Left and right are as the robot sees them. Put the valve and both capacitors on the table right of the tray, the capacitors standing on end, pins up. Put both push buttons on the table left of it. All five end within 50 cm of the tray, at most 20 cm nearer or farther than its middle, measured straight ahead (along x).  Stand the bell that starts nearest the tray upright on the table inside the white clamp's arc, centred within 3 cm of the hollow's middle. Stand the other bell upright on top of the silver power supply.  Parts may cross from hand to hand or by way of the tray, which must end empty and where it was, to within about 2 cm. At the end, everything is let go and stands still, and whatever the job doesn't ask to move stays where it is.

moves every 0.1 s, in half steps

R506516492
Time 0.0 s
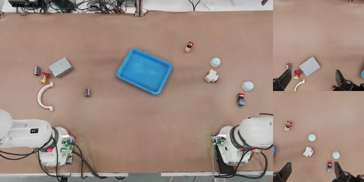C571 R655645398503600499599497489083e646598282 L383659418502600509600498503084e381602293

R514534486
R530574468
R549608451
R563638429
R571652411504498502500
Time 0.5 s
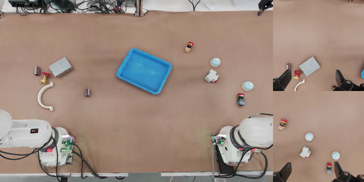C571 R661662395503600497599497488083e646597278 L383659418502600509600498503084e381602293

R571658401506496502500
R569658397506496502500
R565656397506496500500
R561656401506496500500
R561654405506496500500
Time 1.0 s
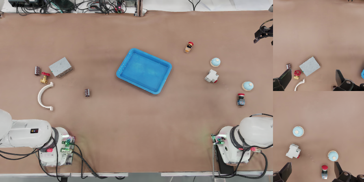C571 R673693380500600497599499488083e647597268 L383659418502600509600498503084e381602293

R561654407506496498500
R561652409506496498500
R561650411506496498500
R561650413504496500500
R563654417
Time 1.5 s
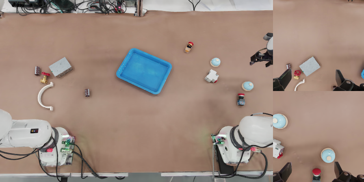C571 R684723364499600499599501488083e649597268 L383659418502600509600498503084e381602293

R563652425
R561652431
R549622447
R536594460
R522552480
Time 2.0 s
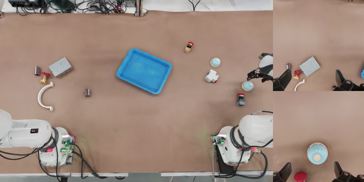C571 R693748352500600498599499489083e654598280 L383659418502600509600498503084e381602293

R512522494
R506504500506498502500
R506494502506498502500
R504494500
R502496498
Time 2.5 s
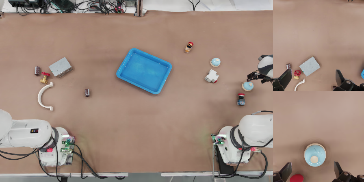C571 R694750352500600499599500490083e655599283 L383659418502600509600498503084e381602293

R498496498
R496496498
R496496498
R496496498
R496496498
R496498498
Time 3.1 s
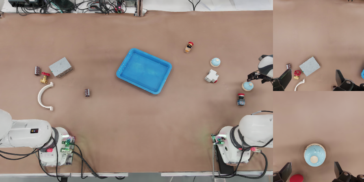C571 R694750352500600500599500490083e655599283 L383659418502600509600498503084e381602293

R498498498
hold
hold
hold
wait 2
R500516500
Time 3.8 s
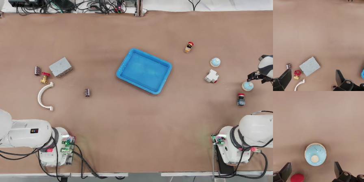C571 R694749352500600500599500490083e655599282 L383659418502600509600498503084e381602293

R500530498
R500560498
R502588498
R502600500
R502602504494500498500
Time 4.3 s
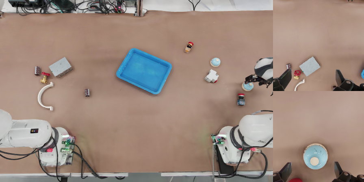C571 R693757350499600503599502489083e656600288 L383659418502600509600498503084e381602293

R502590506494500498500
R506574510494498498500
R508552514
R506534516
R504522516
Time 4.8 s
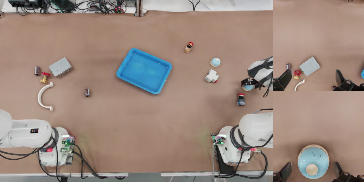C571 R694766349500600501599500489083e658605299 L383659418502600509600498503084e381602293

R502516516
R500516514
R500516512
R500516510
R500516506
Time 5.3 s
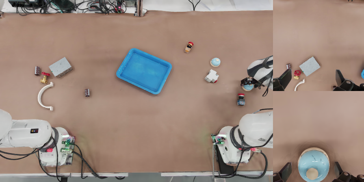C571 R694767351500600501599500490083e658605301 L383659418502600509600498503084e381602293

R500512504
R500506502
hold
R500496500
R498494500
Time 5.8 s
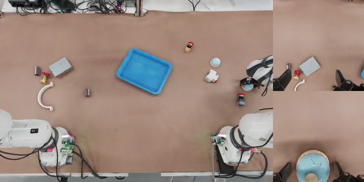C571 R694769351500600499600500490083e659607303 L383659418502600509600498503084e381602293

R498494498
R498494498
R498494498
R498494498
R498494498
R498494498
R498494498502502502460
R498494498500502502460
R498494498500500500460
R496496496500498500460
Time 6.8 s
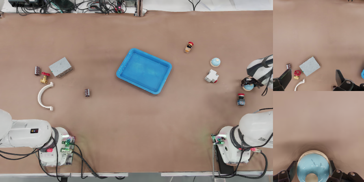C571 R694768352500600500599500489065e659606303 L383659418502600509600498503084e381602293

R496498496500498500460
R496498496500498500460
hold
hold
hold
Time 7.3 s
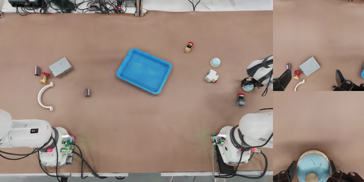C571 R694768351499600500599501489065e659606301 L383659418502600509600498503084e381602293

hold
R500482500 L504508494
R500462502 L506514488
R474424516 L514534470
R448392527 L524550456500498500500
R405380549498502502490 L535570432
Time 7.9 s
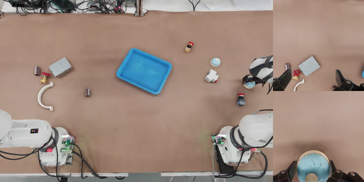C571 R691759355500600500600500492065e656602294 L384665416502600508600498502084e382602291

R375380563 L543582412498496500500
R353414568500500500490 L547588397
R343450574 L547592391500494500500
R339482574 L547592389500494500500
R339502576494500498490 L545592388500494500500
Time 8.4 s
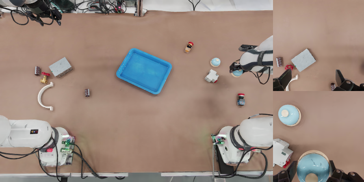C571 R661744367498600503600502494065e648598281 L393682402501600505600499503084e383598280

R341510578494500498490 L545592390500494500500
R341516582494502498490 L545592392502492500500
R337520580494504498490 L547590395502492498500
R331524578492504498490 L547590395502494498500
R327526574492502498490 L547588397500494498500
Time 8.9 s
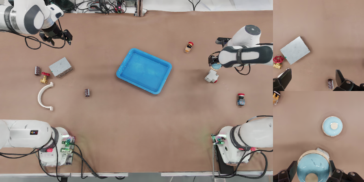C571 R629742378498600503600502497065e642600288 L401702385500600503600500505084e384597271

R325526570492502496490 L547588399500494498500
R323526564494502496490 L547588401502492498500
R321526560494502496490 L547586401502492498500
R319526552494502496490 L547586401502492498500
R317528548494502494490 L545586400500492498500
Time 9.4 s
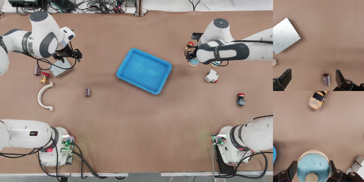C571 R594742386497600502600503499065e633604298 L409721369499600501600501507084e386597266

R317528544496502494490 L545584402502494498500
R314530540496504494490 L543584402502494498500
R314532532496504494490 L543584404502494498500
R312534528496504494490 L543586406500492498500
R312534522496502494490 L541580416500492498500
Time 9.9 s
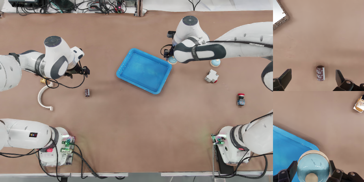C571 R559741388497600501600503501065e621612306 L417738352499600501600501509084e387597266

R310536518498502494490 L539574428500494498500
R312548512498502494490 L531558446498494498500
R312558506498504494490 L524544462498494496500
R322574502498504494490 L518526478500494496500
R330588500498504494490 L512512488
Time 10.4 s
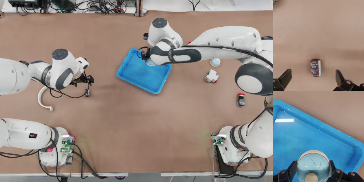C571 R525744384497600500600503504065e607624312 L421747344499600500599501510084e389597270

R366586505500506494490 L510504492
R398582507500506494490 L508502492
R442564515500506494490 L508500492
R474548520500506492490 L508500492
R492534520502508492490 L508500492
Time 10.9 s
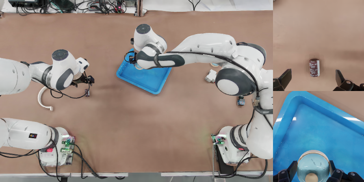C571 R509751383496600499600504505065e597635316 L422748343500600500599500512084e389597270

R500528516502508492490 L504500494
R502530512502508492490
R504532510502506492490
R500532508500506494490
R496524506
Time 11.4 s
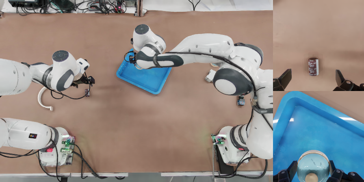C571 R509754384499600499600501502065e596638317 L422748343501600500599499512084e389597270

R494514506
R496504504
R498496502
R502492500
R504492498
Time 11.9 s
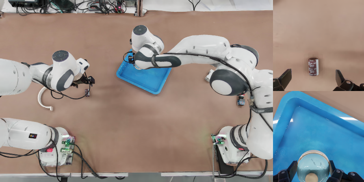C571 R508755385500600500600500501065e595640317 L422748343501600500599499512084e389597270

R506494498
R506496496
R506496496
R506496496
R504496496
R504496494
R504496496
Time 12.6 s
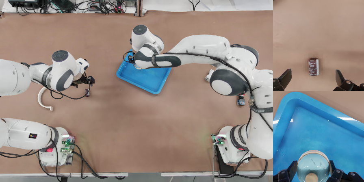C571 R508755385500600500600500501065e595640317 L422748343501600501599499512084e389597269

R504498494
R504500496
R504500496
hold
hold
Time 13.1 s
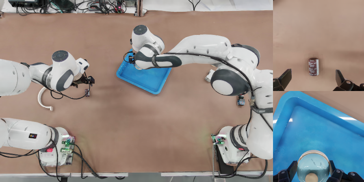C571 R509755385500600499600500501065e595639317 L422748343501600500599499512084e389597269

hold
hold
hold
R498520502 L498510496492500500474
R498540502 L496520490484500498474
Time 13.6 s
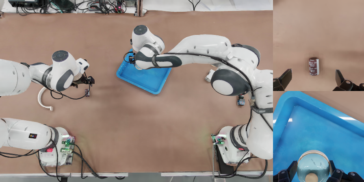C571 R509755384501600499600499501065e595640317 L422748342500600499599500513075e389597270

R496556502 L494544482472498496474
R492568504 L496568480460498494491
R488566506 L500586488464500494500
R486560508 L506600498472500494500
R486546510 L510598504480502496500
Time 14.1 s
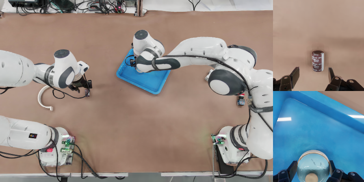C571 R511764383501600498600499501065e594642318 L420756336502599483599501515057e390599280

R484534512 L510588508488502496500
R484522512 L508564512494504496500
R484516512 L504542516
R484514512 L502526516
R484514512 L500516518
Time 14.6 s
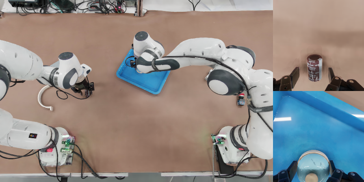C571 R511766383501600498600499501065e594644318 L421764336503598480599500516057e392602291

R484514512 L500516516
R484514512 L498516514
R484512512 L498516512
R486510510 L498516508
R490506508 L498512506
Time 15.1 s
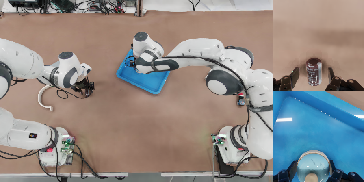C571 R509767384500600499600500501065e593645319 L421765337504598480599499514057e392603293

R494502504 L500508502
hold
hold
R504498500 L498494500
R504498498 L498494500
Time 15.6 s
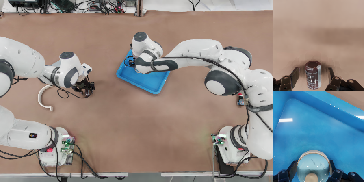C571 R508767385499600500600501502065e593646319 L421767338503598479599499513057e392604296

R504498498 L498494500
R504498498 L498494498
R504498496 L498494498
R504498496 L498494498
R504498496 L498494498
R504498496 L498494498
R504498496500500500519 L498494498500498502460
R504498496500500500519 L498496498500498502460
R504498496500500500519 L498498496500498502460
R502498496500500500513 L498498494498500500460
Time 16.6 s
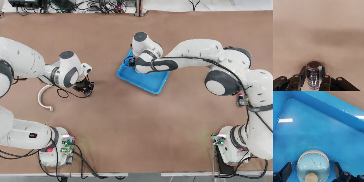C571 R509767385499600500600501501083e593646319 L421766339503598480599500514029e392604295

R502498496 L498500492498500500471
R502498498 L498500494498500500471
L498500494498500500471
L500500496
hold
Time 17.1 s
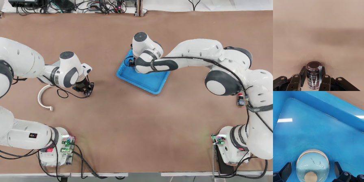C571 R509767385500600500600500501084e593646319 L421766338503598479599500514029e392604295

hold
hold
R500480500 L500480500
R500460500 L502460500
R520416498500498500500 L536422510502508500490
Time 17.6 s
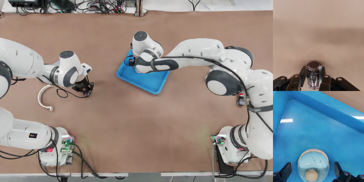C571 R508764385499600500600501501084e594643318 L420764337502598478599501513029e392603292

R542378492500496500500 L572392521504516498490
R602378481498490498500 L626388535506526496490
R654392470496484498500 L666396544506534496490
R694426458494478498500 L695432548504540496490
R709452450494476500500 L705466550502542498490
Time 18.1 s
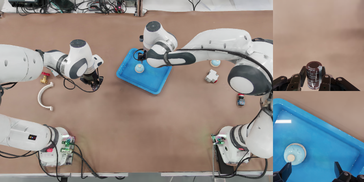C571 R528746385501600502600499507084e606624312 L442744342498598483600500494029e394600282

R707468444494474502500 L709498556498544498490
R699472442494474504500 L713520560494544498490
R691470444494474506500 L717534564492542498490
R683464446494476506500 L719540566492542500490
R681460452496476508500 L721540566492542500490
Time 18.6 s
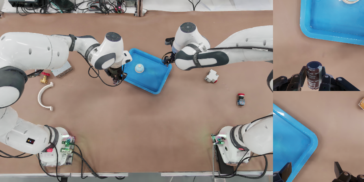C571 R568742378503600500598497521084e625607300 L476741351493599486594502465029e405608297

R677460456498476508500 L723536564492542500490
R670460460498476508500 L717538562492542500490
R664460464500478508500 L711540560492540500490
R626464473500482508500 L691548556490538498490
R590470483502486508500 L673558554490536498490
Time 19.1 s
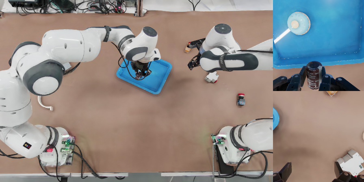C571 R602737371503600499595498532084e637599285 L511741359487598486582503443029e423628312

R540476492502490508500 L643570548492530498490
R506484502502492508500 L620580543492526498490
R488488508500494508500 L594592535494520500490
R484490514500494508500 L574598529494516500490
R482490516500494508500 L554596523496512498490
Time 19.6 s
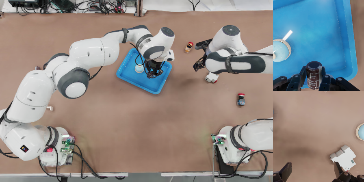C571 R607736368502600500594498534083e639598280 L528749364485598486574501433029e438649316

R482490516500494508500 L536590518496508498490
R486490516500496506500 L522582514498506498490
R490492514 L514574510498506500490
R494494510 L512566508498506500490
R496498504 L512564504498506498490
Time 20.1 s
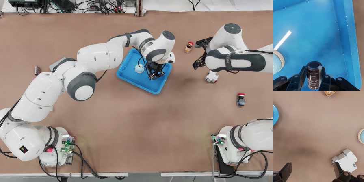C571 R605734370499600501593501536083e639598280 L530758365485598485574500432029e441659316

L510560504500506498490
R500504498 L510558502500506498490
R502504498 L510550504500506498490
R502504498 L512546504500506498490
R500504498 L512544504500506498490
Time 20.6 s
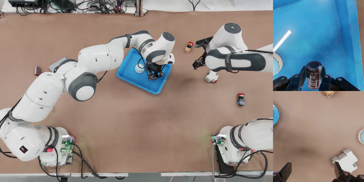C571 R605734370499600500593501536083e639598280 L530760365485598484574501432029e442661316

L514542504500506498490
L512542504500506498490
L512544504500506498490
L510540502
L508532502
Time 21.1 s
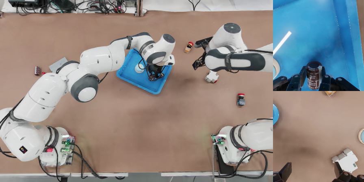C571 R605735370499600500593501536083e639598280 L531764365485598485572501431029e443663316

L506518504
L504504504
hold
hold
hold
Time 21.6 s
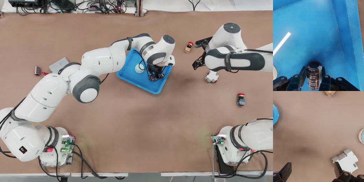C571 R605735370499600500593501536083e639598281 L532765366485598485572500431029e443666316

hold
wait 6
L496500498500500500524
L496498498500500500524
L496500498500500500524
L496498498500500500516
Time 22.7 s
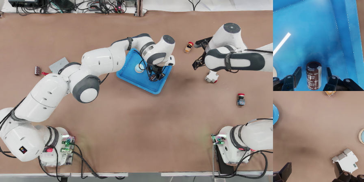C571 R605735370499600500593501536083e639598281 L532765366486598485572500430051e443666316

L494498498
L494496498
L494496500
L496496500
L498496500
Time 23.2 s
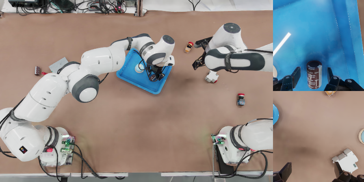C571 R605735370499600500593501536083e639598281 L532765366486598485572500430053e443665316

hold
hold
hold
R518504510 L502484500
R534510522 L502466502
R575526551 L492426512502496498500
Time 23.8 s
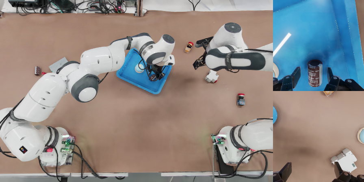C571 R607735371499600500594501535083e639598282 L532763366486598486572500430053e442662316

R611542575 L478392522504492498500
R641558600 L442392543510482494500
R655572616 L411406557514472490500
R653574620 L385450567516464486500
R645570618 L365486567516460486500
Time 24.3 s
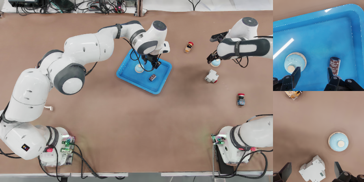C571 R634742386499600499594501534083e642602294 L522747380494600495580502439053e432645318

R609562597 L381512545512466488500
R577554577 L410520523508472490500
R535538550 L456512498502482494500
R512524530502494500500 L490502486500490496500
R500512518502494500500 L512492484498494496500
